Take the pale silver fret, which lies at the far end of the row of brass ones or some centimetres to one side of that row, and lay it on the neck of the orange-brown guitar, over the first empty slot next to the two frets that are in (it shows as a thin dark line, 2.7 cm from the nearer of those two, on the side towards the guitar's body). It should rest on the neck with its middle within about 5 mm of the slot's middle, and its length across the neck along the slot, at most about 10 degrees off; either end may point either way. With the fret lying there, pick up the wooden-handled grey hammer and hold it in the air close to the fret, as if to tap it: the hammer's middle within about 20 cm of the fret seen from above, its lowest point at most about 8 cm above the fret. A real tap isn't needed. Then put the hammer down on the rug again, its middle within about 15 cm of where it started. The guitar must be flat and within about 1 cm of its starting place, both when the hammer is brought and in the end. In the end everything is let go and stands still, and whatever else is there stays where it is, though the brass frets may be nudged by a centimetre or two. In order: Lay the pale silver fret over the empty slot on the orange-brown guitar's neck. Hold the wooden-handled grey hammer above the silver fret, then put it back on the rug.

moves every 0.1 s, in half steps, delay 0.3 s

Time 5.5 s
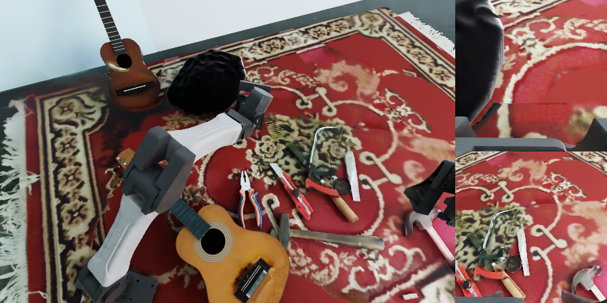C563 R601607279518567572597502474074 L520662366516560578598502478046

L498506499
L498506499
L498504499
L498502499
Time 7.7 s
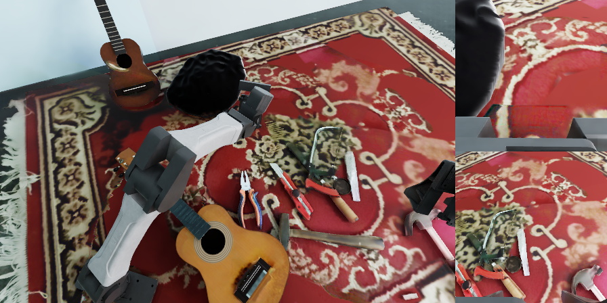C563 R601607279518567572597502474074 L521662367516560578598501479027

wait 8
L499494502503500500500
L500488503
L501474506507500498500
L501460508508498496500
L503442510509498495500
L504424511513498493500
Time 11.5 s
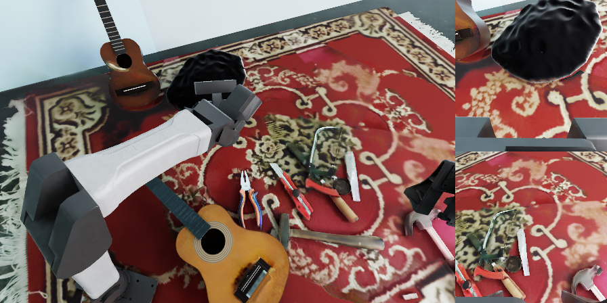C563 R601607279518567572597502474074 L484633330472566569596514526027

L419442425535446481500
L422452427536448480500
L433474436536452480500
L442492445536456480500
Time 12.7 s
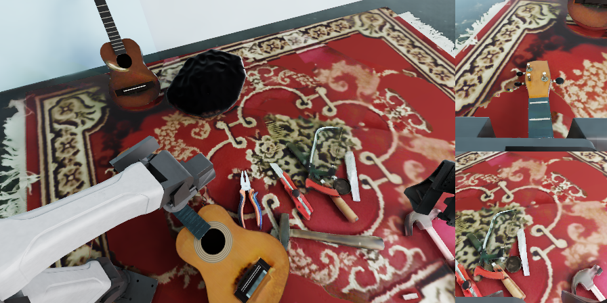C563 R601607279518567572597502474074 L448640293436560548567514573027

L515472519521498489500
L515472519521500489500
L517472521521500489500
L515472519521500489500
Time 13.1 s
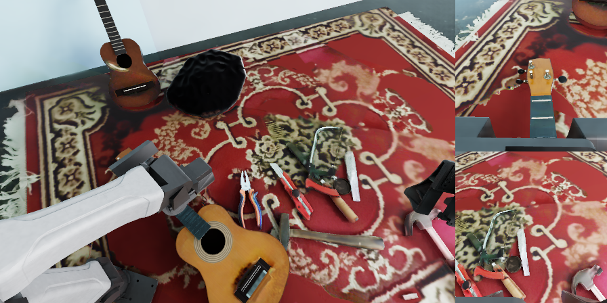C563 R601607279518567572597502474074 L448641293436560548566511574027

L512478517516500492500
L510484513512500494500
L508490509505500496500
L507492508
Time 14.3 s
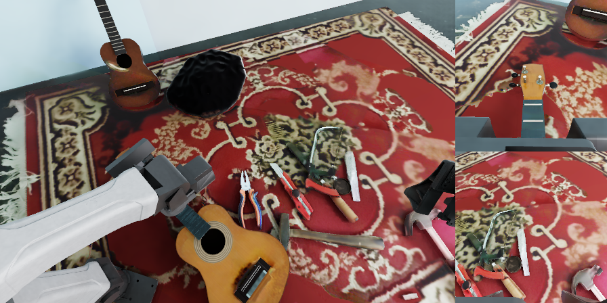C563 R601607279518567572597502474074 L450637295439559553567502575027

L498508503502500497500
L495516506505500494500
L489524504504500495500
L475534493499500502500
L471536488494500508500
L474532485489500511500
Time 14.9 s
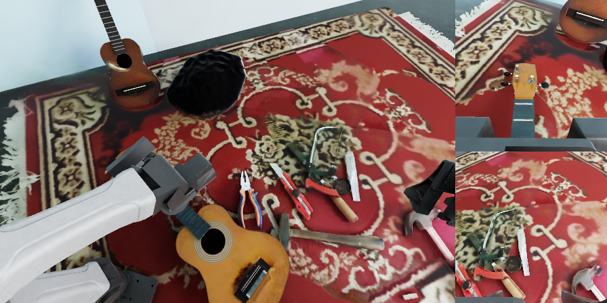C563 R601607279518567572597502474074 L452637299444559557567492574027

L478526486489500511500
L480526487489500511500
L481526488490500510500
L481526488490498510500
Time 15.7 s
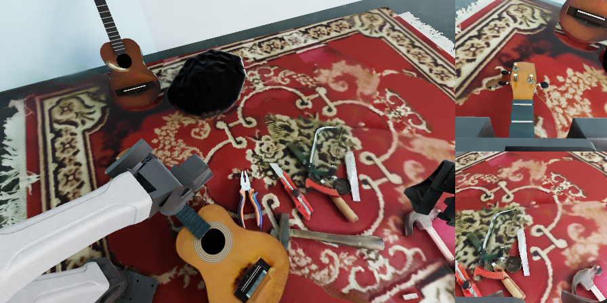C563 R601607279518567572597502474074 L451639299444559557567492574027

L490514490495500506500
L495506496
L498504499
hold
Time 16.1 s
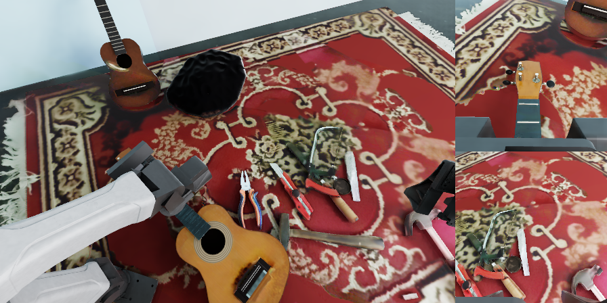C563 R601607279518567572597502474074 L449642297441559555566497575027

hold
hold
hold
L498498499
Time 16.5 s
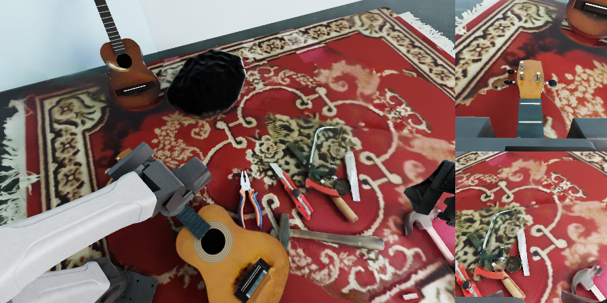C563 R601607279518567572597502474074 L449643297440559554567498575027

L496500499
L496502499
L500502500499500502500
L502502504
L502502504499500502500
L502500504
L504500505
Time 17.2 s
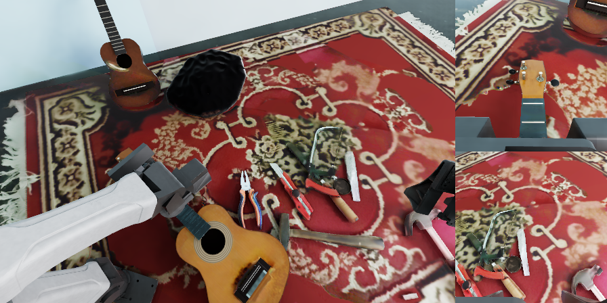C563 R601607279518567572597502474074 L448644297440559554567500575027

L505500504
L505500504
L505500504
L506500502
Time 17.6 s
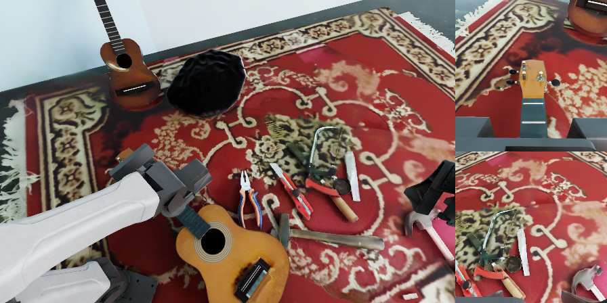C563 R601607279518567572597502474074 L448644297439558554567501575027

L506500502
L506500502
L506500502
L506500502
L504500501
L504500501
L504500501
L504500501
L504500501
L504500501
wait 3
L503500500498500499514
hold
L498500499497500500494
L496498499499500502484
L494496501500500503491
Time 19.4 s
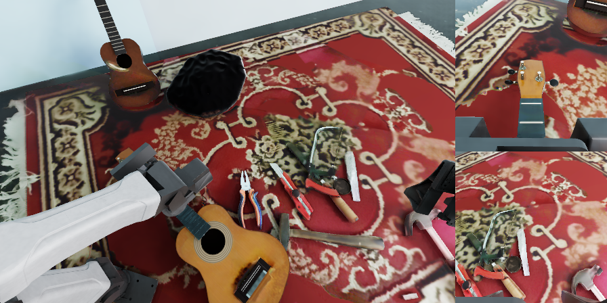C563 R601607279518567572597502474074 L449644297440559553567500575040

L494496501500500503492
L494496501500500503492
L496496502
L496496502502500501506
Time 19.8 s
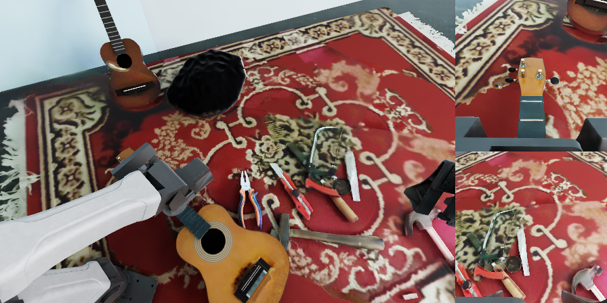C563 R601607279518567572597502474074 L449644297440560553567500575036

L496496502
L496496502
L497496500
L497498500
L499494502503500500500
L497490500504500498500
R497504498498490499500 L497480500509500495500
R492510494500482497500 L497472500512500491500
R486518489498466496500 L497460500518500486508
R478526483496454495500 L494454501522500484500
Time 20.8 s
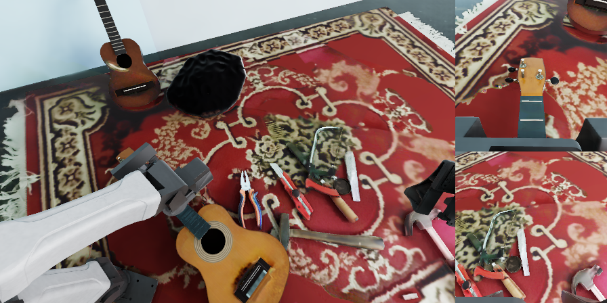C563 R601607279518567572597502475074 L449644297440560553567500575036

R469536478495438491494 L497458498519498489514
R461540475496426489494 L502472491510498497509
R458544472494418488500 L511470486
R456544471494414488500 L524452488505500496504
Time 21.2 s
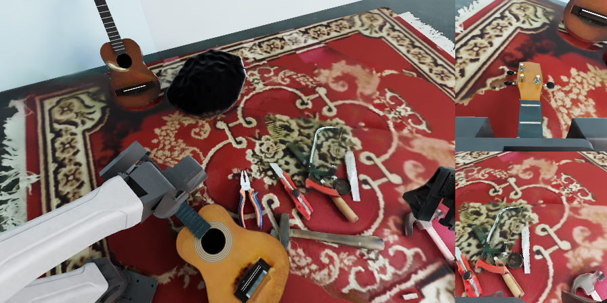C563 R600609278507567574600499491069 L449637297446560559567488574045

R455542473496412489495 L510426500511500493521
R456546476499410489495 L485410509511498493506
R456552478497410490500 L444404517508502493500
R458554480497412490500 L413404524505504496500
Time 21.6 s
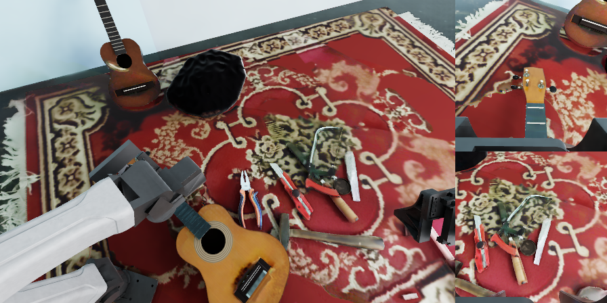C563 R594615272480571567594494534062 L448629294444560557566491574050

R459554481500412490494 L387430519495514504500
R462550483506414489494 L380456511484526511500
R463550486507414491500 L376482500472536516500
R461552485506414489500 L378510491462544519500
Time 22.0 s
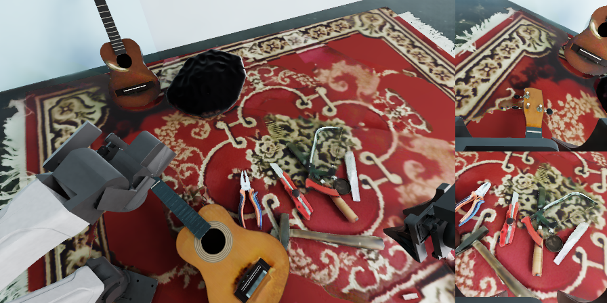C563 R589622267460575552574494566059 L435614300444558559560480577051

R459558488505418491495 L387528496458550518500
R459560491506424492495 L395530502460554512500
R459566494506442495500 L413528508467554507500
R460574489502458497500 L427526519472552504500
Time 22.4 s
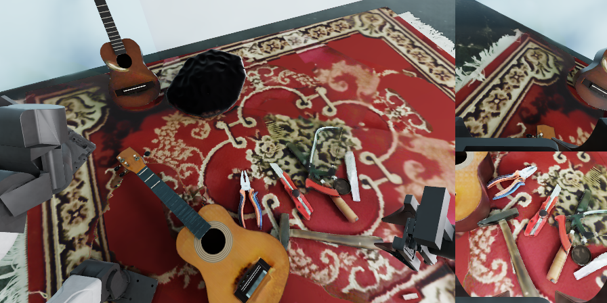C563 R584630263446578531542493590052 L408607302442556559563486576051

R469564491500474500500 L448512528482548501500
R477550490497486500500 L458496531490540500500
R486532492496492502500 L478488528497532500500
R487522490494496501500 L488490526500524500500
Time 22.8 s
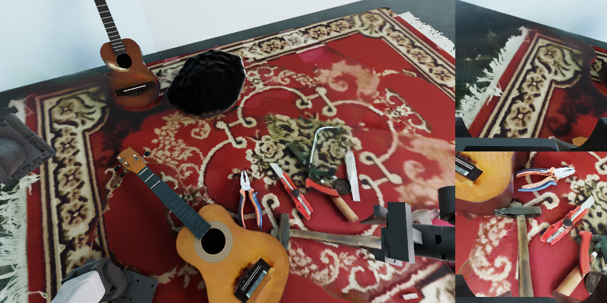C563 R578639263442579521518488598052 L389611301450565556575500566051

R491518493494496501500 L500494520501518498500
R492518491494496501500 L504494518504512498500
R493518489493498502500 L506494515504508498500
R493518489493498502500 L506494515504506498500
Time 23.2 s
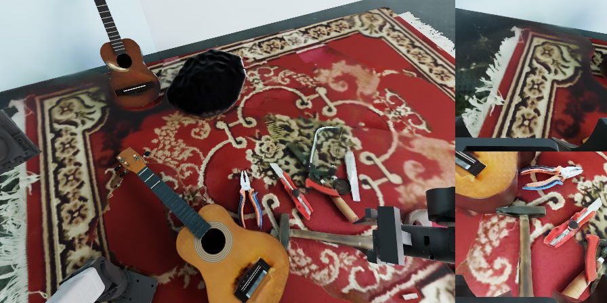C563 R578640263442579520517487598052 L385610303454566559580502560051

R493514492 L506494512504504498500
R495508496 L506494512
R497504500 L504496511
R498502499 L504498508
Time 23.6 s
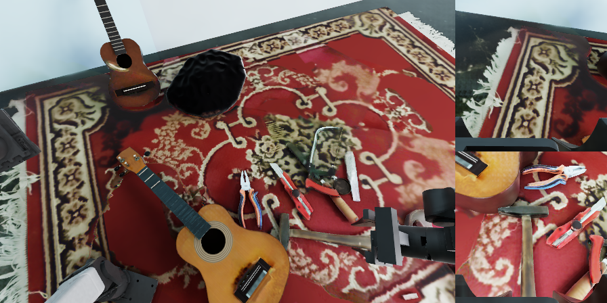C563 R577642262441579518516490598052 L385610303456566561582501558051

L504500505
L503500502
hold
hold
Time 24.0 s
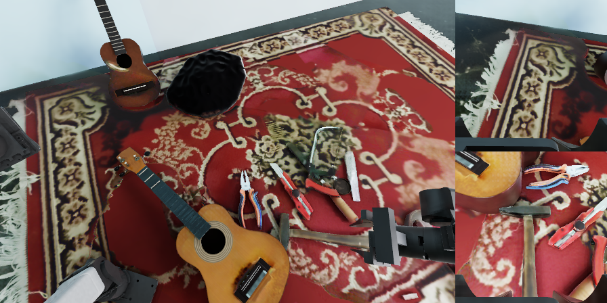C563 R577643262441579517516491598052 L385610304457566562582501557051

R494508505
R487518510503502500500
R479532511502504501500
R475540506499508502500
R473546502492508504500
R473550499486508505500
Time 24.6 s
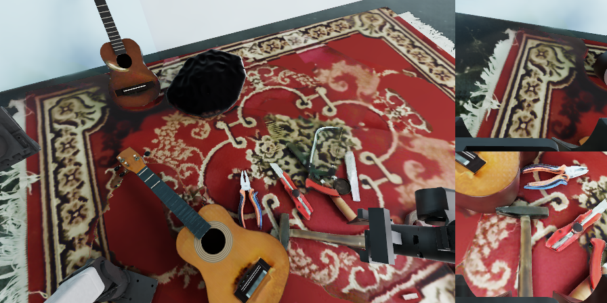C563 R575646265441578521514485598052 L385610304457566562582500557051

R479550494481506505500
R485548491476504504500
R492540491479502504500
R492532497483500502500
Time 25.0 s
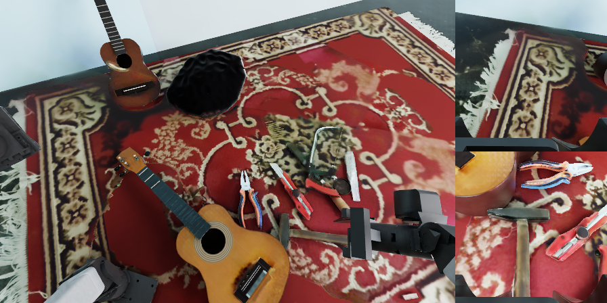C563 R570655265440578517515491598052 L385610304457566562582500557051

R496518502492502501500
R497510508494502501500
R500500510
R500498510
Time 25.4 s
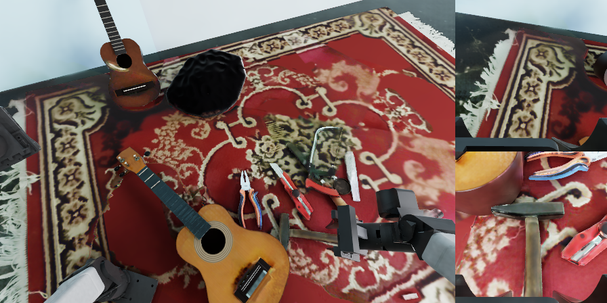C563 R569661263439579508515501599052 L385610304457566562582500557051

R501494511
R501492511
R503492512
R503492512
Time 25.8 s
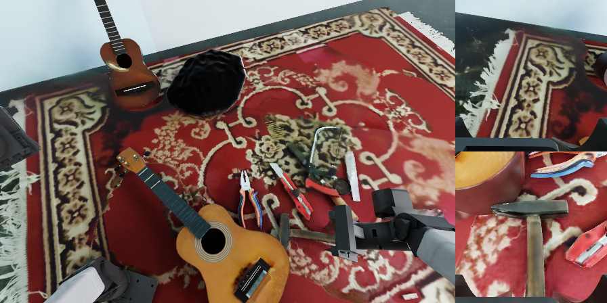C563 R569662263439579507515502599052 L385610304457566562582500557051

R503492512
R501494511
R501496506
hold
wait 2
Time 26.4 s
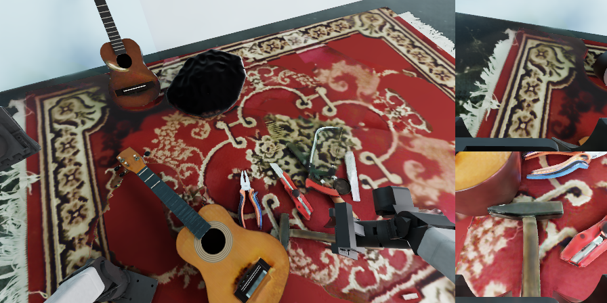C563 R569661264439579509516502599052 L385610304457566562582500557051

R500500500500500500460
R500500500500500500460
R500500500500500500463
R502500501500498500475
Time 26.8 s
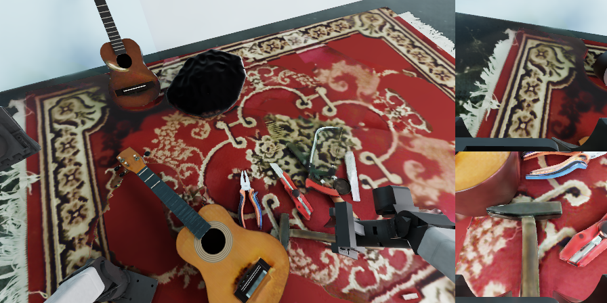C563 R569661264439579509516502599037 L386610304457566562582500557051

R502500501500500500475
R500500503501500498475
hold
hold
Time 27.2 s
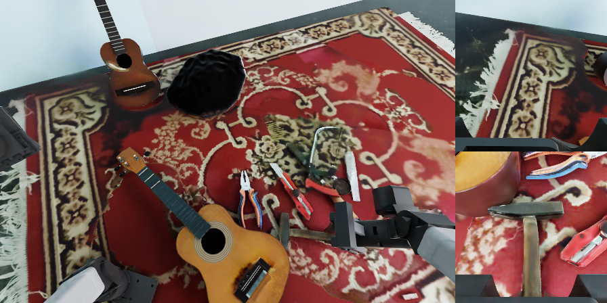C563 R569661264439579508516502599026 L386610304457566562582500557051

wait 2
R506488502506502499490
R512478501511504499490
R519452505522506497490
R525428507534510496490
R523394513542510498490
R518374516545508497490
R499360524533506500490
R486348537522504502490
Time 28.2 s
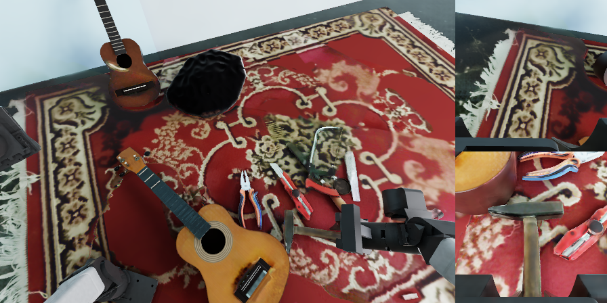C563 R572651266444579523519486597026 L386610304457566562582500557051

R441370556513504503490
R395398557509502505490
R359444538495504509490
R355474527484508511490
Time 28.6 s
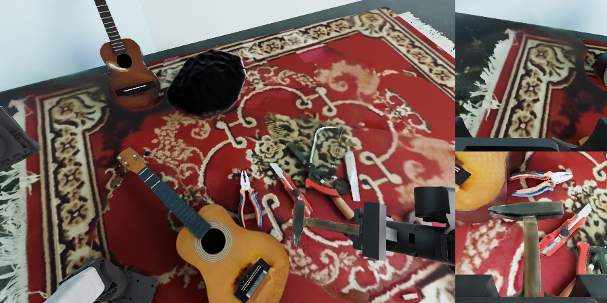C563 R568632272446578530519476595026 L386610304457566562582500557051

R359484525481514508490
R361480529484516508490
R359472535487516507490
R358470536488516509490
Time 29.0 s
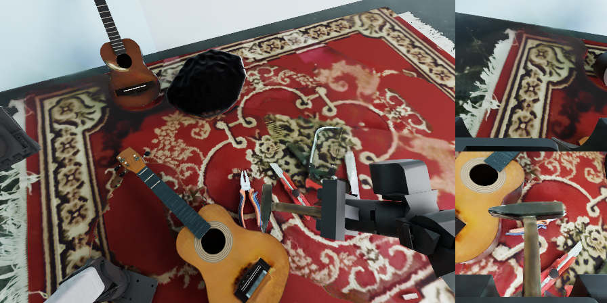C563 R543630276444580522516484597026 L386610304457566562582500557051

R357470538488514509490
R356470535488514509490
R356470535488512509490
R357472531488510509490
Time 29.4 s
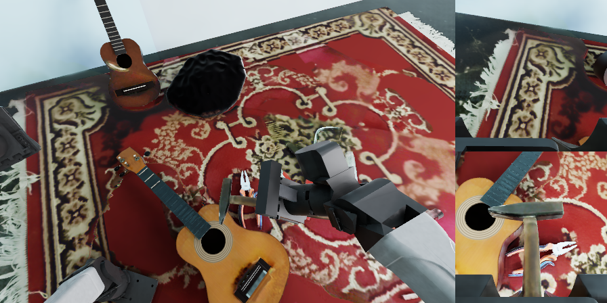C563 R518630281444581517519493598026 L386610304457566562582500557051

R370482531491510508490
R383490530495508509490
R409496526497508508490
R429500523499506507490
